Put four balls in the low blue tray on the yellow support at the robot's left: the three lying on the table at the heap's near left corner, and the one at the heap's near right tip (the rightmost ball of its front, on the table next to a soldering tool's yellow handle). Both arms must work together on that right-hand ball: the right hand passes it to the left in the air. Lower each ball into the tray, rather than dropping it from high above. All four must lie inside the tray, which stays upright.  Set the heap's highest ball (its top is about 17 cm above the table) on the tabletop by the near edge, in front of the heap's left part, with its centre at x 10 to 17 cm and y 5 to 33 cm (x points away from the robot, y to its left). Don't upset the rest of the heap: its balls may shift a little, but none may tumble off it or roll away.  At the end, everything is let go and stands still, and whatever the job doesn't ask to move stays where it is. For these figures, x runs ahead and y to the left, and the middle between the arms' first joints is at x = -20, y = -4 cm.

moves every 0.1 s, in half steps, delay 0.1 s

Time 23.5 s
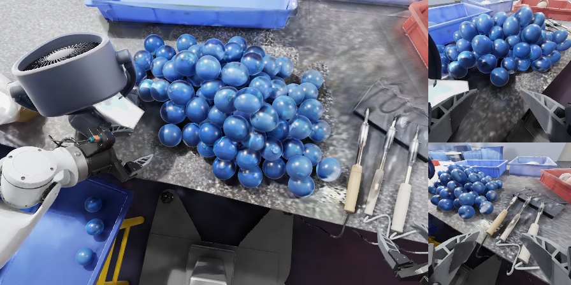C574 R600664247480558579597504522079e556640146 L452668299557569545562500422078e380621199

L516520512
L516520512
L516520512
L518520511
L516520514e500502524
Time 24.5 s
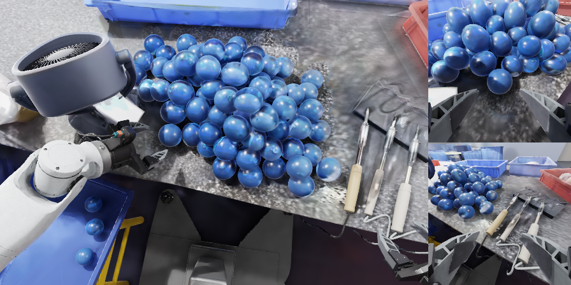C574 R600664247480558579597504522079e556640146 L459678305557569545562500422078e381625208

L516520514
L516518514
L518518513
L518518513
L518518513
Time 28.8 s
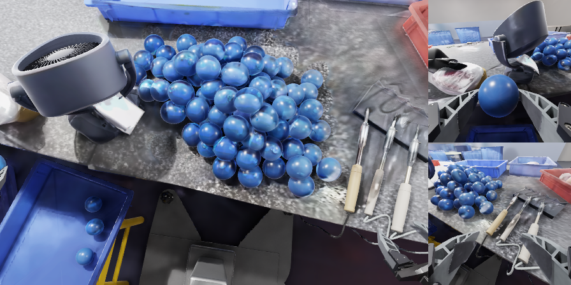C574 R600664247480558579597504522079e556640146 L363659284523542588596505472064e397622165

L304620433493424495490e526554524
L322644406489426492490e525554531
L347664386486426490490e526554535
L380682367482428489490e528554538
L423696356477434485490e529552542
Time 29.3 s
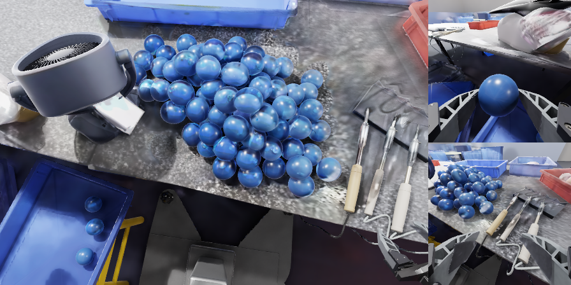C574 R600664247480558579597504522079e556640146 L316694261466551579592503538064e403635172

L465702352475438482490e529548544
L507702351471442480490e529544546
L545698358468448479490e530542548
L577684369468456479490e528538548
L599666383468462477490e526532549
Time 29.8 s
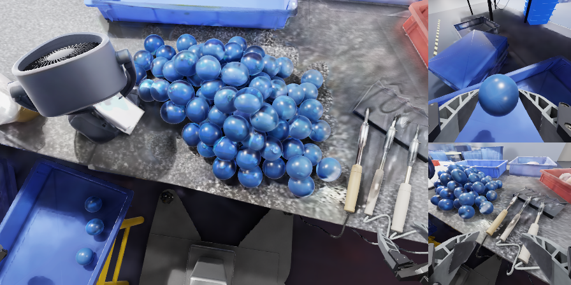C574 R600664247480558579597504522079e556640146 L313744222444574537561508579064e410646183

L616646397468470479490e523528547
L620622415471476480490e523524543
L619600429473482480490e520520539
L607578445477486483490e515514534
L589558458482490487490e512512528
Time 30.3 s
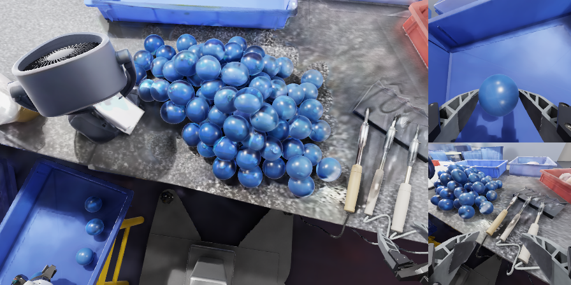C574 R600664247480558579597504522079e556640146 L341776198453588502544522587064e416652193

L568540471486494490490e509508521
L540520486493494495490e508504511
L516508496e505502503
hold
hold
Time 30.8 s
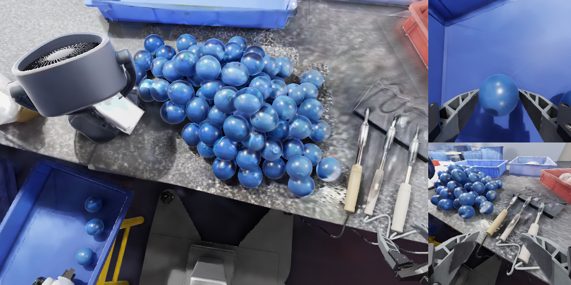C574 R600664247480558579597504522079e556640146 L353783192458591492542527587064e418654197

hold
hold
L498500502500502500515
L498498502500502500515
L500500500500500500511
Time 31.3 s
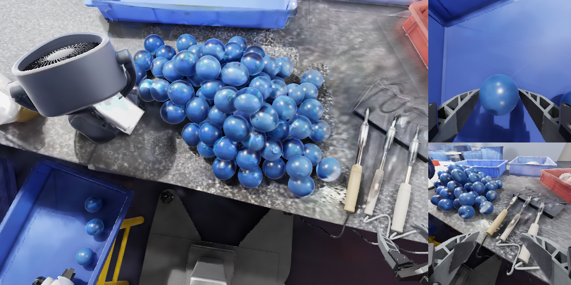C574 R600664247480558579597504522079e556640146 L352783193458590493542526587072e418654197

L504500497
L504500497
hold
hold
hold
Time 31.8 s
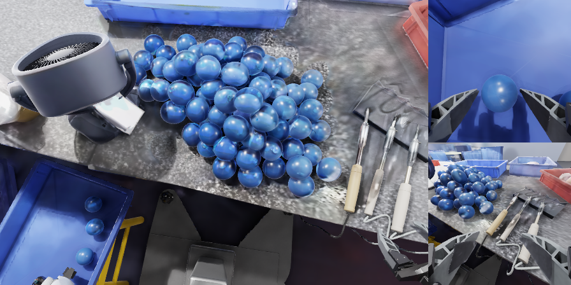C574 R600664247480558579597504522079e556640146 L352783192458590493542526587078e420654196

hold
L511480504
L517468503
L522442509
L537422529509510495500
L553412544516518487500
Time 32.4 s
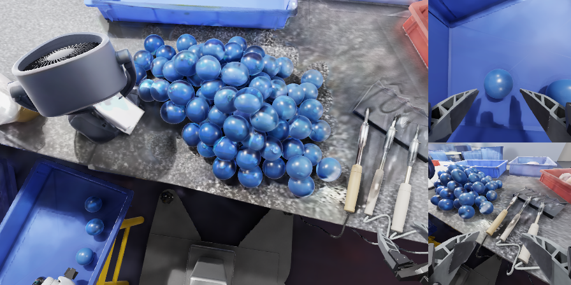C574 R600664247480558579597504522079e556640146 L358775194460592493543525587078e431653184

L557412552520524485500
L564416561522526484500
L568420558520526483500
L570422560519526481500
L568422560521526481500
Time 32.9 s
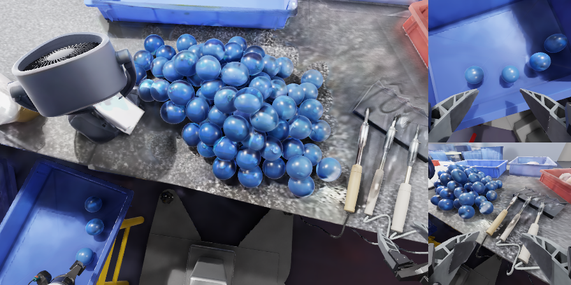C574 R600664247480558579597504522079e556640146 L376755208477596516562502578078e444644165

L572422558521526481500
L571422556519526481500
L573424555519526481500e481450454
L573424555521526481500e471450458
L575424553519528481500
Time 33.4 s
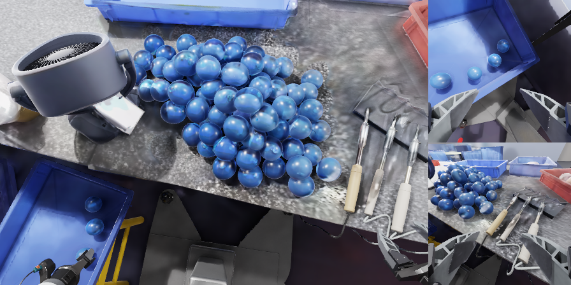C574 R600664247480558579597504522079e556640146 L394735223501593538576475560078e444633154

L575424553519526481500
L577424553521526481500
L580426546519526481500e466462477
L584426544519526481500e460462480
L587426537521528481500
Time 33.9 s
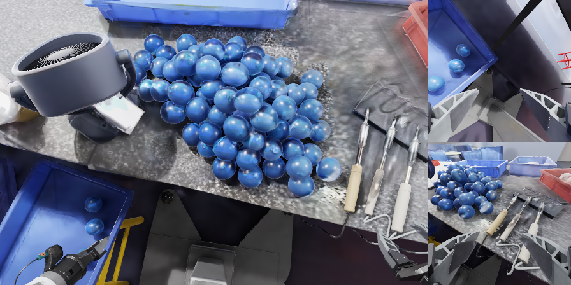C574 R600664247480558579597504522079e556640146 L414716237527582551580451536078e437624147

L588428535521526481500
L591428528519526481500
L595428528521526479500
L596430522521526479500
L598430517521526479500e473482496
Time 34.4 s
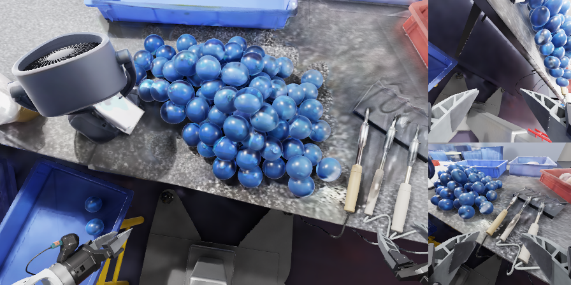C574 R600664247480558579597504522079e556640146 L437697245553564556574433506078e431618145

L601432511521526481500e475484498
L604434506521526481500
L604434502519526479500
L603434500521526479500
L595440500519524481500
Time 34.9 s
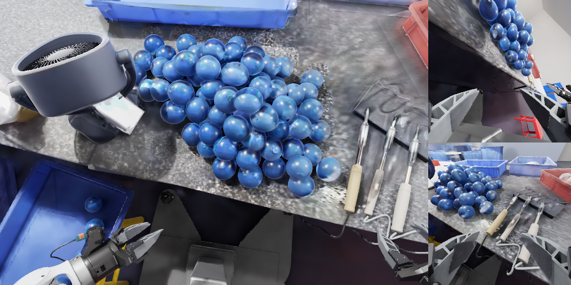C574 R600664247480558579597504522079e556640146 L463680247575542551558422478078e426616145

L589444500517522481500
L553466502511512490500
L518488501506504497500
hold
hold
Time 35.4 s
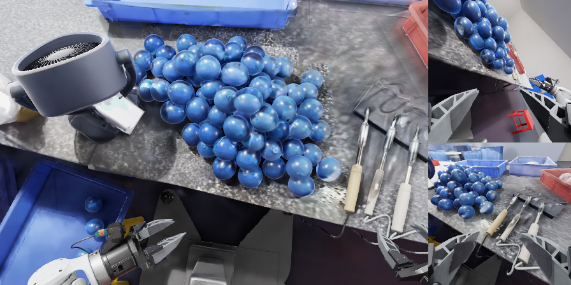C574 R600664247480558579597504522079e557640146 L476671247584530545548420464078e424617146

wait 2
R494502511500496500500e507502505
R478504540502484502500e528510522
R457506575507470503500e555516544
R439508601507458503500e577516565
R428512608502448500500e593510581
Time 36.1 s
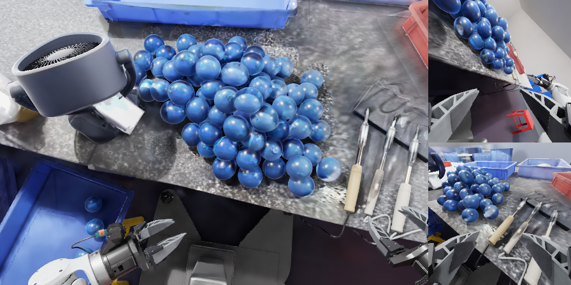C574 R594666257468556576593505536079e564641152 L476671247584529545548420463078e424617146

R429514602499444492500e603498593
R440518586494444487500e602484596
R459524565489448481500e595470593
R487524545486456478500e584458582
R506522525484466478500e569456564
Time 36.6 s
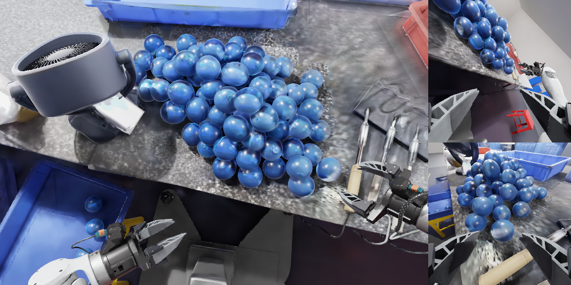C574 R580671277443564551567501574079e587639172 L476671247584529545548420463078e424617146

R518518513487478480500e550460547
R517510505492488487500e528474526
R509504503497494494500e512488510
hold
hold
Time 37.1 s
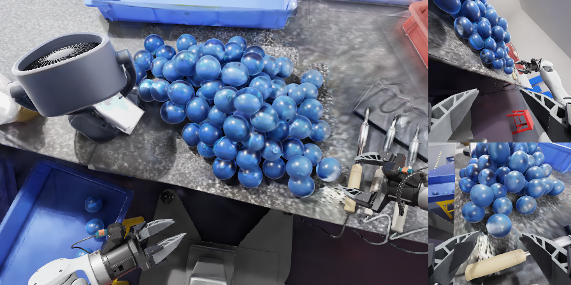C574 R583675280444574537556500583079e596632181 L476671247584529545548420463078e424617146

hold
hold
R494510503
R487518506
R481522509e510486500
R481522511e516480500
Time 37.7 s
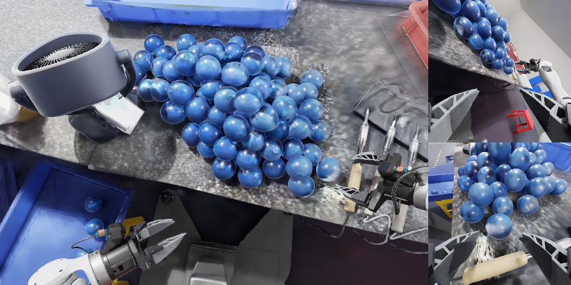C574 R581677281444574538556499583079e596632182 L476671247584529545548420463078e424617146

R486526504
R483524507
R483520511
R483522511e503496508
R483522511e505494507
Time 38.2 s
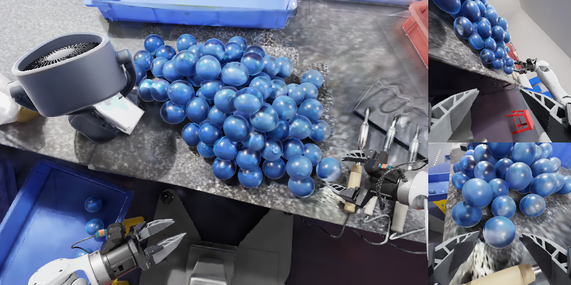C574 R577682283444574538555499583079e597631183 L476671247584529545547420463078e424617146

R485522508
R483520511
R481520511
R487512508500500500473
R494504503500500500473
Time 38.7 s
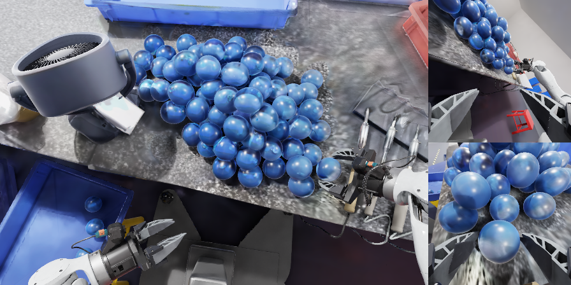C574 R573687286445574537555500583074e597632185 L476671247584529545547420463078e424617146

R500500502500502500484
R500500502500502502488
R500500500500500502488
R500500500500500500488
R506470497505492503490
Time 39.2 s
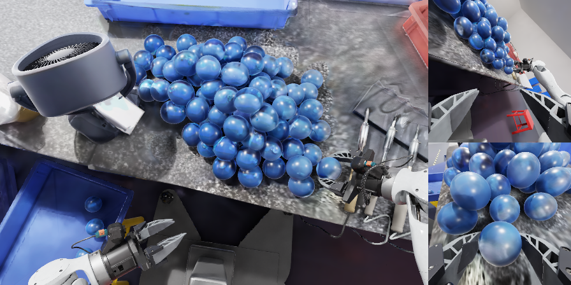C574 R573688286444574537555500583065e597631185 L476671247584529545547420463078e424617146

R511438492511484508490
R507414483518478509490
R494408473518476511490e529454477
R461422459518474511490e525454468
R443440448518472509490
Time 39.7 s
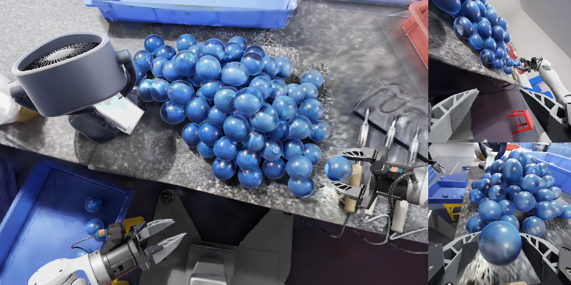C574 R571670282432564536541493591065e600626182 L476671247584529545547420463078e424617146

R428448442516472512490
R427446445516472512490
R424444443518472513490e507474465
R425444445518472513490e509466468
R430452442516472510490
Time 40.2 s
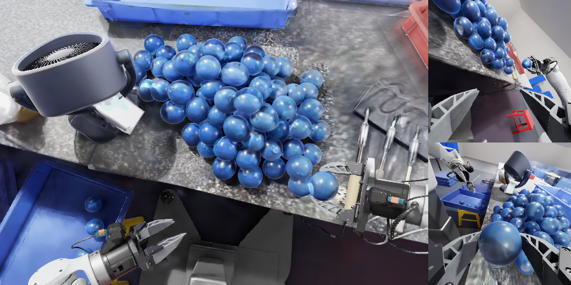C574 R554655269418550527519480596065e601622174 L476671247584529545547420463078e424617146

R429450444518472511490
R459468468511484508490e502488488
R486490490e507482495
hold
hold
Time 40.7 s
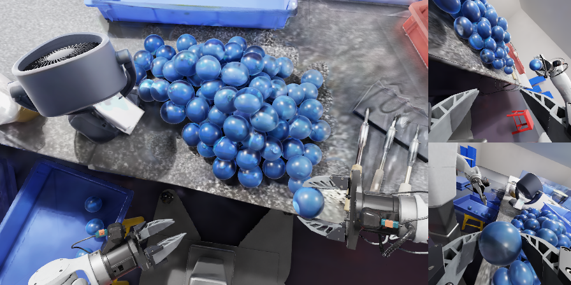C574 R543647261412543519507472596065e601619170 L476671247584529545547420463078e424617146

hold
R495510497e498504498
R485536492e487522494
R464568487501498504490e470544490
R434588482503494508490e454564493
R405600474505490509490e441576495
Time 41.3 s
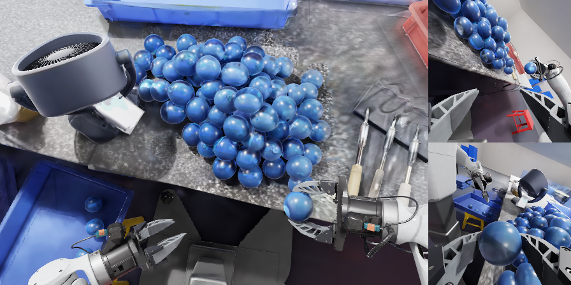C574 R538658259411543518505471596065e597625169 L476671247584529545547420463078e424617146

R373596467508484511490e429580499
R346580461510478515490e422580506
R330558459515474516490e417574511
R330534457519474515490e417564515
R346512461519474515490e427550515
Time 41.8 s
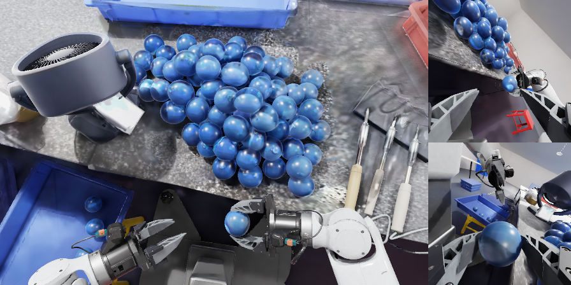C574 R504680249406535506491461592065e580643169 L476671247584529545547420463078e424617146

R378498468514478514490e442536517
R425494483509488509490e463522512
R469494495505496503490e484508504
R492498501
R498498502
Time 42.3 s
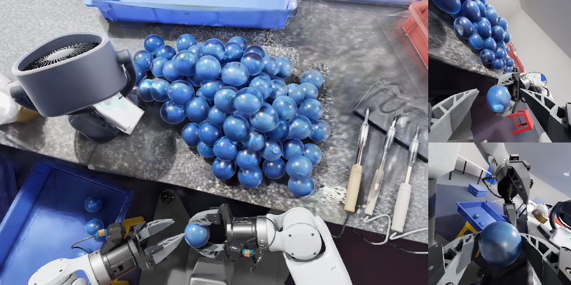C574 R483681244404528496483452586065e569650172 L476671247584529545547420463078e424617146

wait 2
R484488502
R470478505
R460468506
R459468508
R460470506
